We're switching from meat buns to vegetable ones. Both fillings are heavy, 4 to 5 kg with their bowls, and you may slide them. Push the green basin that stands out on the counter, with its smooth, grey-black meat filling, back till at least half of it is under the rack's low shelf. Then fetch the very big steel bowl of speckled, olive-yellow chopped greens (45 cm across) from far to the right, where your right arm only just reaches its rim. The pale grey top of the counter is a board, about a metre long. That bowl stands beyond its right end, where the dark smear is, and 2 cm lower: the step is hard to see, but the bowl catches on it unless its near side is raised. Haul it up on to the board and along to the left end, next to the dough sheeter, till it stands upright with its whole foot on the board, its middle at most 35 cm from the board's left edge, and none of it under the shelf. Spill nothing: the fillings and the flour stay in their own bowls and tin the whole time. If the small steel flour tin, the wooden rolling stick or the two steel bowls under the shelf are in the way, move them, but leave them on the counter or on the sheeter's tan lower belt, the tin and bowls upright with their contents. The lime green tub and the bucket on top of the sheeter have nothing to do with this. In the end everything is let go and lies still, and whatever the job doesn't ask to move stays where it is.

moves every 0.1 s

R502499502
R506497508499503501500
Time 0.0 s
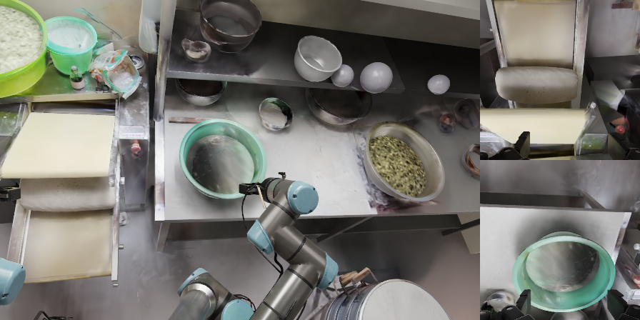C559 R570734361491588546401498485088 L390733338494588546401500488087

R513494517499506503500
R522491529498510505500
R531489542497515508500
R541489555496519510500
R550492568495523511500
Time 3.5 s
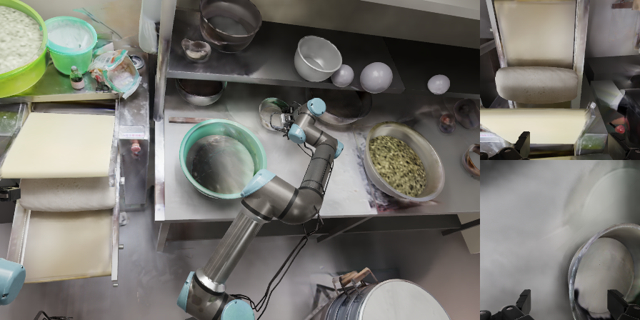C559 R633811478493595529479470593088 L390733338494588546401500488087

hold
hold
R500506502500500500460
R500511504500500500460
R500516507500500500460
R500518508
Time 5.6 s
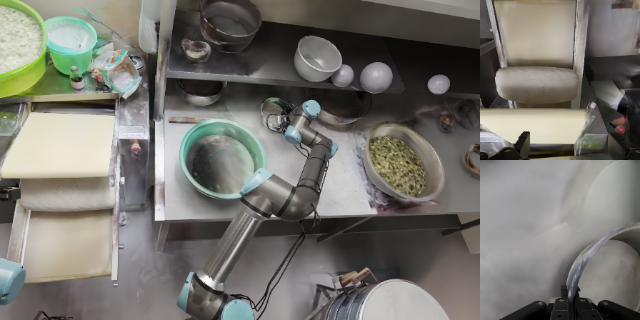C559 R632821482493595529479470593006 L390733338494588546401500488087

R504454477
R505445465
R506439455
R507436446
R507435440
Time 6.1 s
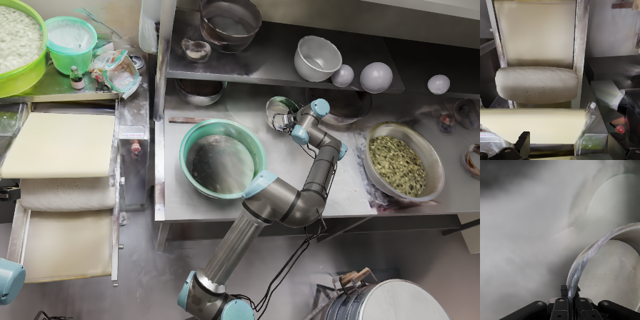C559 R634804471493595529479470593006 L390733338494588546401500488087

R507437435
R505452449
R505453448
R506453445
R507450439
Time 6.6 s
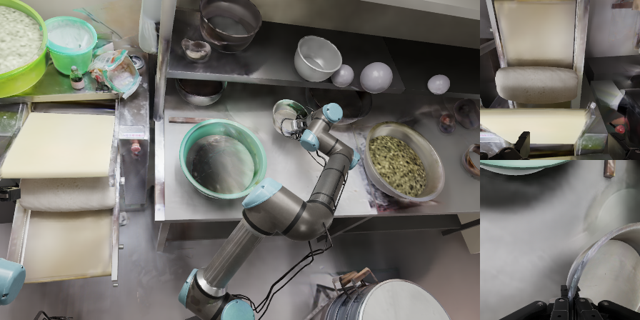C559 R636789455493595529479470593006 L390733338494588546401500488087

R507447433
R508446430
R505458445
R503470462
R501482478
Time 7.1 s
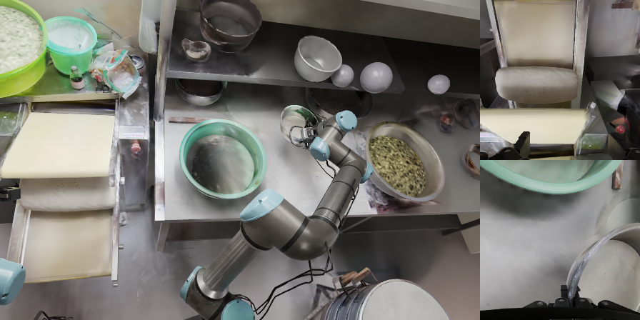C559 R638776438493595529479470593006 L390733338494588546401500488087

R501490488
R500494494
R500496497
R500497498
R500498499
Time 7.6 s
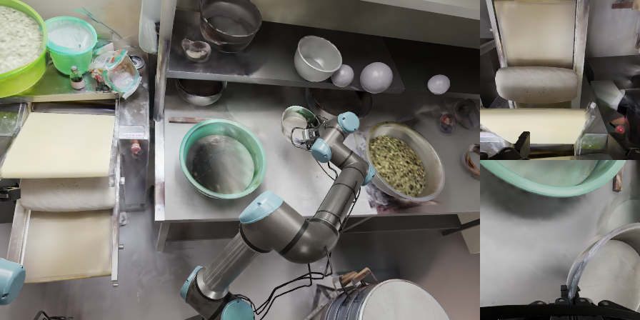C559 R639774435493595529479470593006 L390733338494588546401500488087

hold
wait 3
R492499501
R468494499500497500495
R432486494500493500495
R388478485500488500495
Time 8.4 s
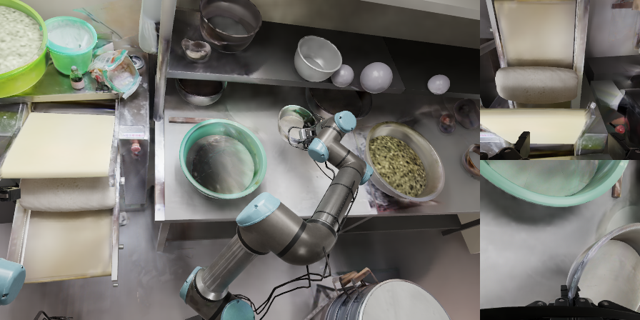C559 R634773435493595529478470593006 L390733338494588546401500488087

R401481485500489500495
R370477472500485500495
R401484476500488500495
R368482458500484500495
R398487464500487500495
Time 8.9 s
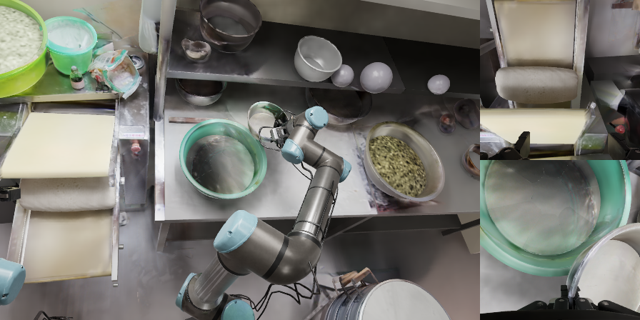C559 R597766427488595528464470588006 L390733338494588546401500488087

R363486440500482500495
R394490450500486500495
R364492423500481500495
R396495437500486500495
R371500406500481500495
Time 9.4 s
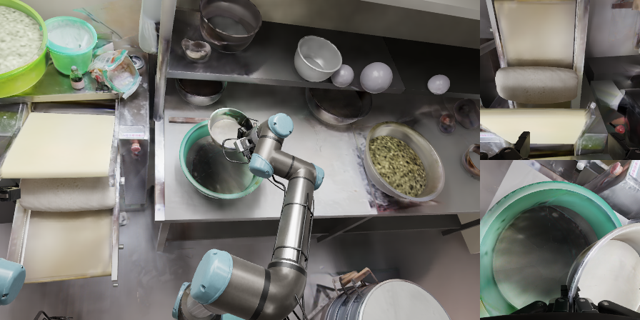C559 R564763411484595526451470582006 L390733338494588546401500488087

R403502425500485500495
R384509394500480500495
R414508416500485499495
R401517386500480499495
R427514411500485499495
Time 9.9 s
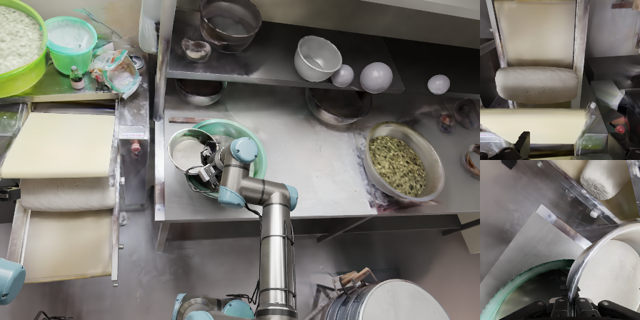C559 R529765380480595522436470570006 L390733338494588546401500488087

R419524384500481500495
R442520410500485500495
R438529387500482500495
R442537374500480500495
R455532397500483500495
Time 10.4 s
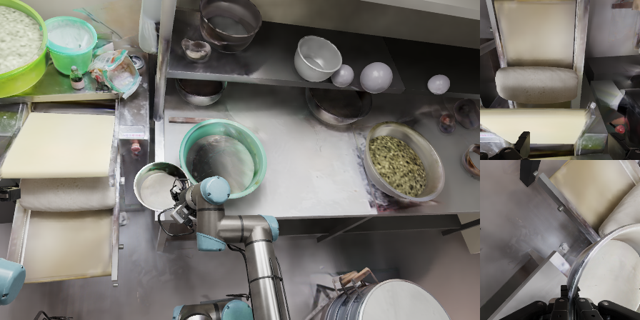C559 R511771352476595519425470559006 L390733338494588546401500488087

R461538392500482500495
R470539398500483500495
R477539406500485500495
R484532425500488500495
R491523450499492500495
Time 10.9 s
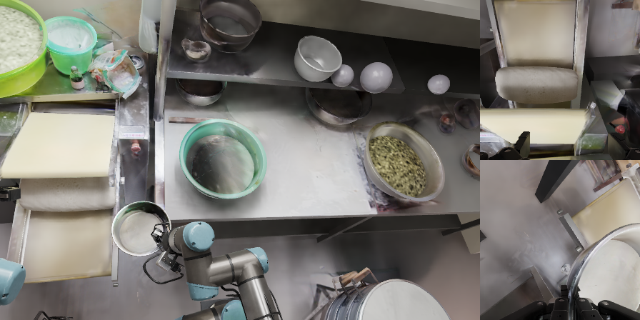C559 R501782318473595514415469544006 L390733338494588546401500488087

R495514471499495500495
R498508485
R499504492
R499502496
R499501498
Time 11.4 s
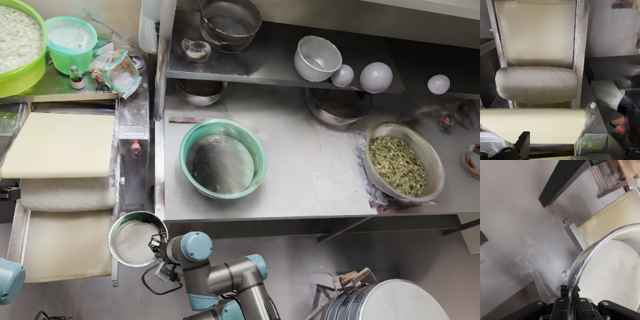C559 R500785313473595513414470541006 L390733338494588546401500488087

hold
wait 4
R498501503
R493503508
R483507515501499500495
R471514523501497499495
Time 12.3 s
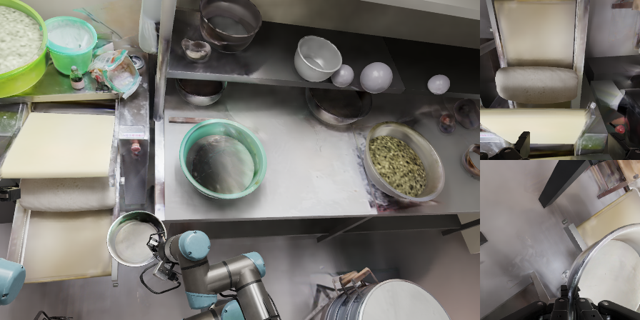C559 R498786314473595512414470541006 L390733338494588546401500488087

R457522529501496499495
R444532532500495499495
R432543532500494500495
R422555528500494500495
R415565521500494500495
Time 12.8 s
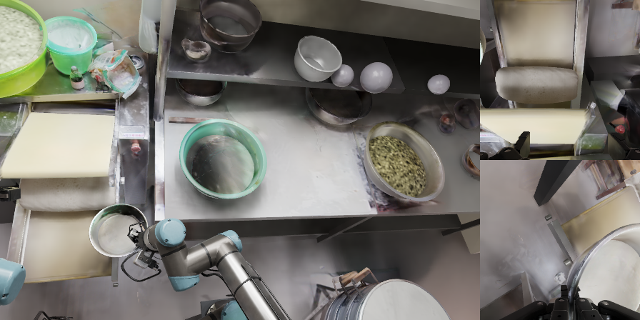C559 R481797323473596511412471536006 L390733338494588546401500488087

R413574511501494500495
R415579501501494500495
R421581492501494500495
R431576486501495501494
R444566483500496501495
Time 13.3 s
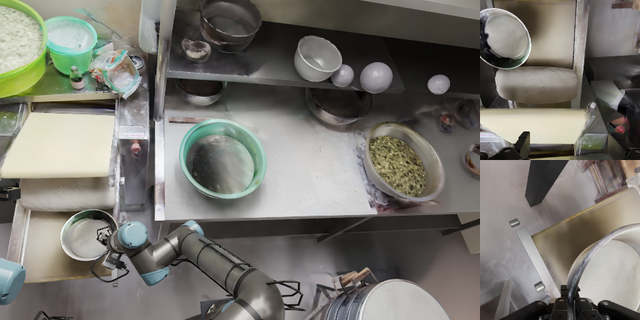C559 R456820323472596509410470531006 L390733338494588547401500488087

R459550485500497501495
R474533489
R485519494
R492509497
R496504499
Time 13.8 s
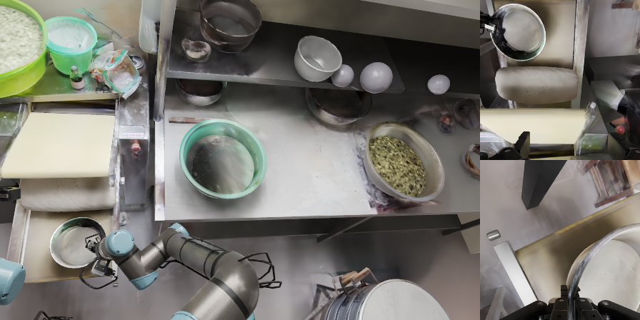C559 R448830320471595509409470529006 L390733338494588547401500488087

R498501500
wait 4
R501500501
R501501501
R501502500
R501503500
R500504500
R501505499
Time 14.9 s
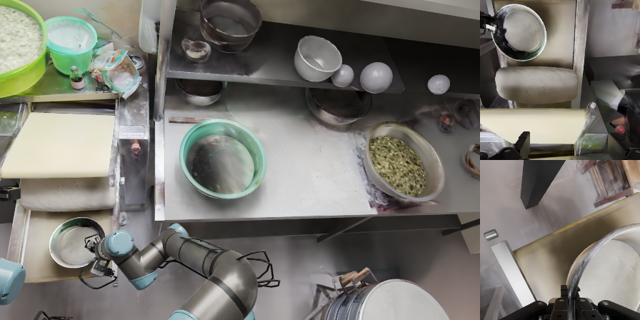C559 R448830320471595509409470529006 L390733338494588547401500488087

R501506499
R501506499
R501506499
R501506499
R500506500
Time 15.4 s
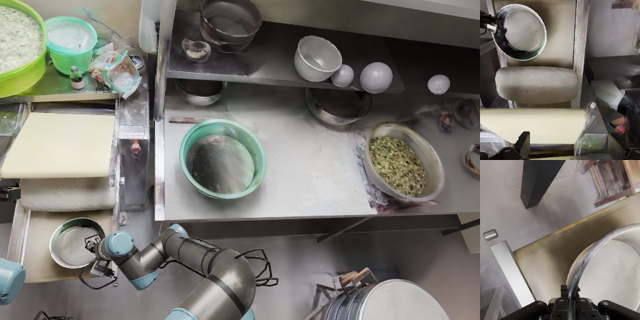C559 R448832320471595509409470529006 L390733338494588547401500488087

R500506500
R500506500
R501505499
R501505499
R501505499
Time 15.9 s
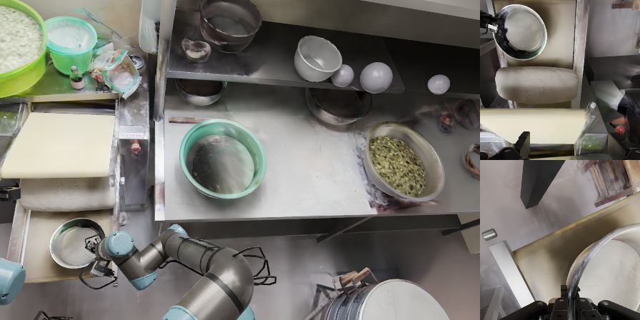C559 R448833320471595509409470529006 L390733338494588547401500488087

R501506499
R501505499
R501505499
R501505499
R501505499
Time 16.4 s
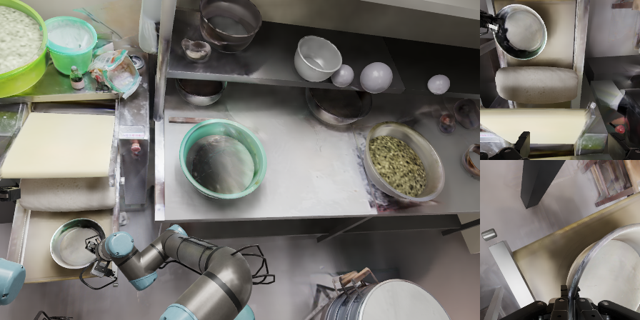C559 R448834320471595509409470529006 L390733338494588547401500488087

R501505499
R501505499
R501506499
R501506499
R500505500
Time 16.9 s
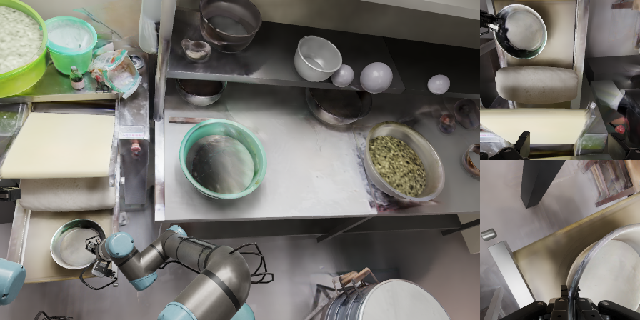C559 R448835320471595509409470529006 L390733338494588547401500488087

R500505500
R500505500
R500505499
R501505499
R501505499
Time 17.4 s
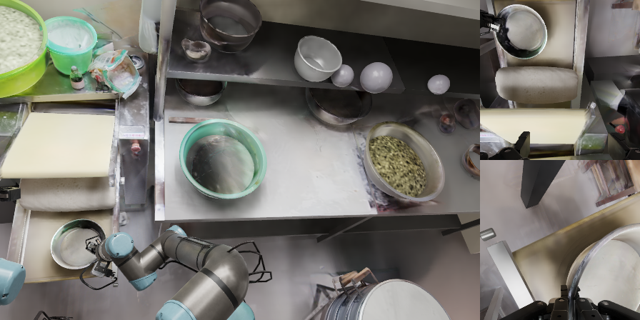C559 R448836320471595509409470529006 L390733338494588547401500488087

R501505499
R501505499
R501505499
R501505499
R501505499
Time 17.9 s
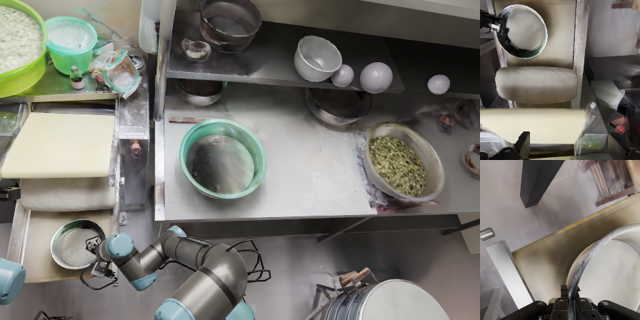C559 R448837320471595509409469529006 L390733338494588547401500488087

R500500500
hold
R500499500
R501498499
R501498499
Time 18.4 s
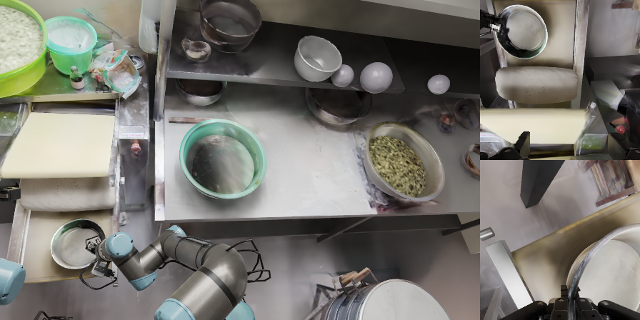C559 R448837320471595509409470529006 L390733338494588547401500488087

R501498499500500500527
R500498500501500501526
R500499500501500501530
R500499500501500501531
R505490498500500500529
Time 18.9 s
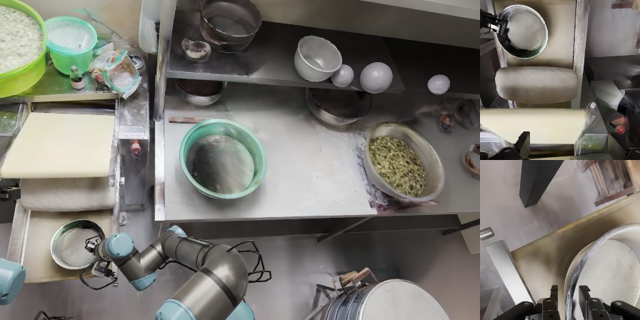C559 R448836320470595510409469529031 L390733338494588547401500488087

R508481497500500500514
R520462497500500500540
R529447496500500500540
R541437496499500500540
R549432497499500500540
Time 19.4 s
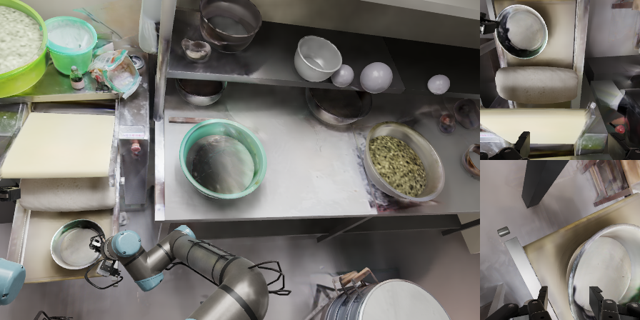C559 R454824320470595510409469529059 L390733338494588547401500488087

R556432497499500499536
R560433498500500499521
R547451498500500500509
R533467498500500500507
R519482498
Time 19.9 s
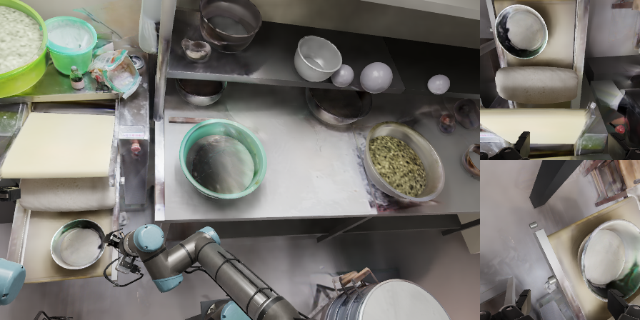C559 R468807320470595510409469529088 L390733338494588547401500488087

R510492498
R505497499
R502499499
hold
hold
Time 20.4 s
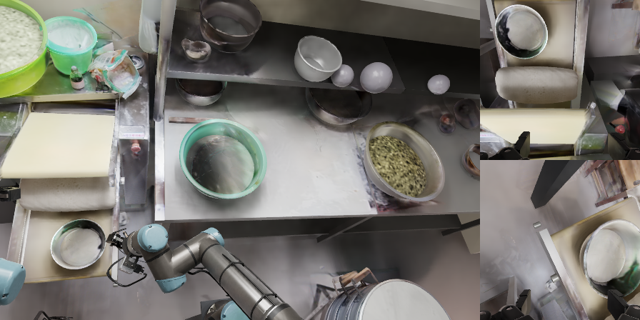C559 R471805320470595510409469529088 L390733338494588547401500488087

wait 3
R501501504500501499500
R506502515501505495500
R515502532502510491500
R526502551504516485500
R538500570506522479500
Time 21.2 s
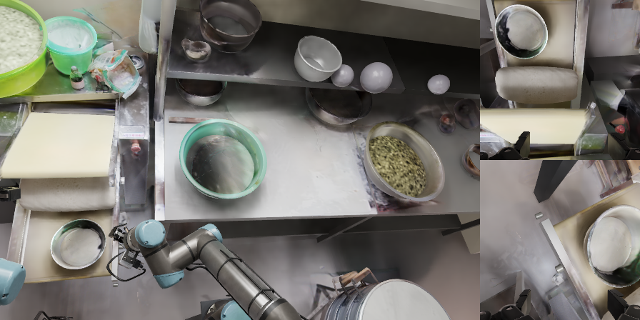C559 R473806326478597513410475535088 L390733338494588547401500488087

R549497586509527474500
R558493597512531471500
R565487604514534469500
R569481607517535467500
R570474605519534467500
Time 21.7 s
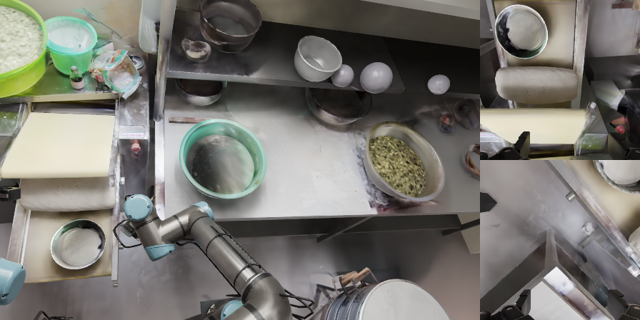C559 R488804352509596525419493558088 L390733338494588547401500488087

R568470600520531468500
R563467591520528471500
R555467579518524474500
R544470565516519479500
R532476547512514484500
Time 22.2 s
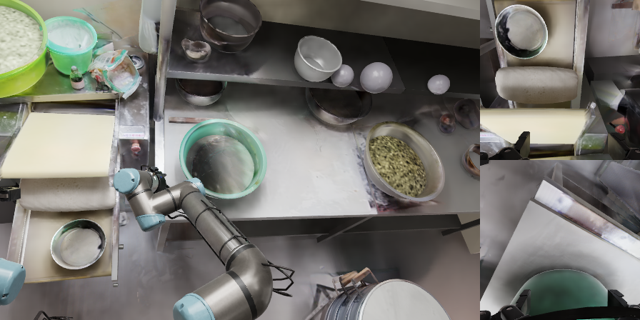C559 R507795381548580535440501580088 L390733338494588547401500488087

R521484531508509490500
R512490518505505494500
R507495509502502497500
R504497504
R502498502
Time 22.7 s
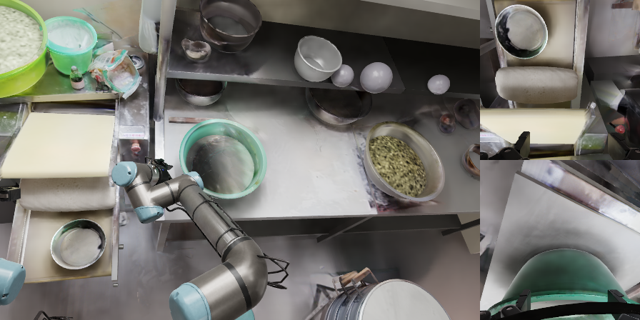C559 R511792387555575537445500583088 L390733338494588547401500488087

R501499501
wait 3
R503505502
R506511504
R509515506
R510519506
R511521506
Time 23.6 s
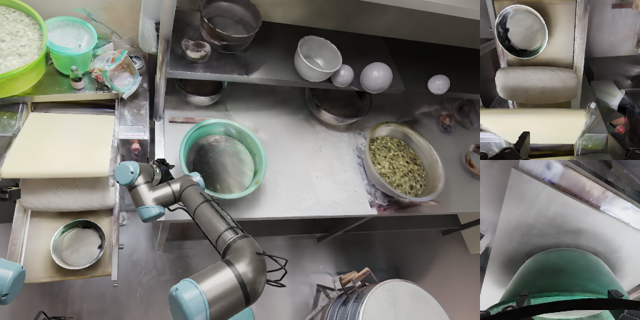C559 R513794389556574537445500583088 L390733338494588547401500488087

R512522506
R512522507
R512522507
R512522507
R512522507
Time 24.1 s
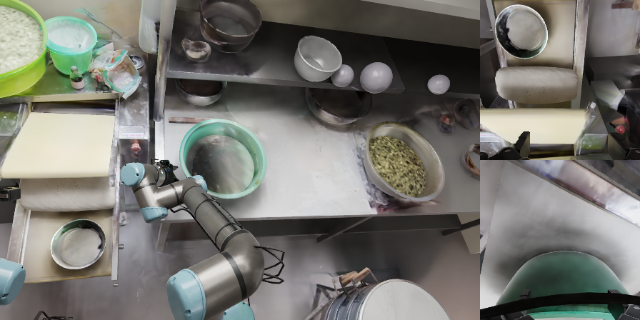C559 R517800391556574537445500583088 L390733338494588547401500488087

R512523507
R512523507
R513520507
R513516507
R512511507
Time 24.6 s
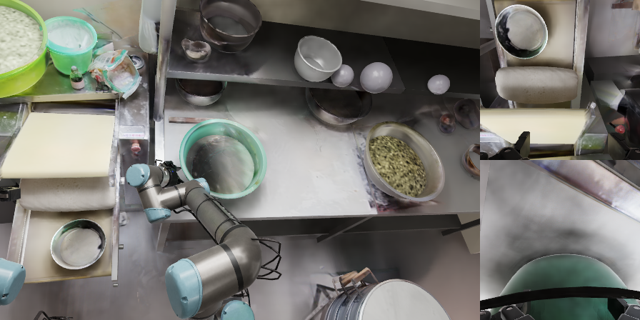C559 R521807394556574537445500583088 L390733338494588546401500488087

R512508507
R511505506
R510504506
R510504505
R511503505
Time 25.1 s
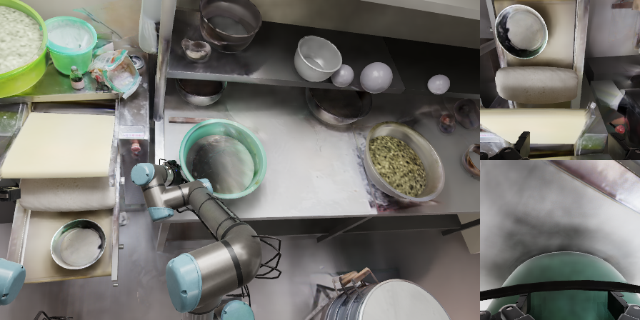C559 R524808396556575537445500583088 L390733338494588546401500488087

R512502504501499500500
R515501504
R518501504501498500500
R521500504500497500500
R518499503500497500500
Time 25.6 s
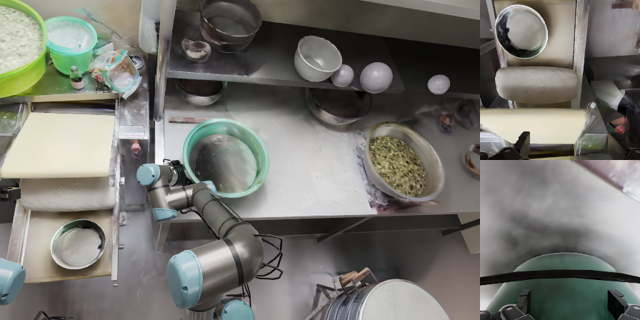C559 R528809397555575538443500582088 L390733338494588546401500488087

R520498504500496500500
R520498504501496500500
R522498505501495500500
R519498504501496500500
R520498505501496500500
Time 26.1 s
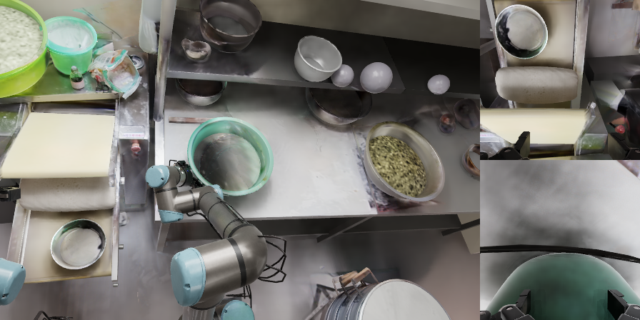C559 R533809398553575540440500580088 L390733338494588546401500488087

R521497505501496500500
R522497506501495500500
R523497506500495500500
R524497507500495500500
R524497507500495500500
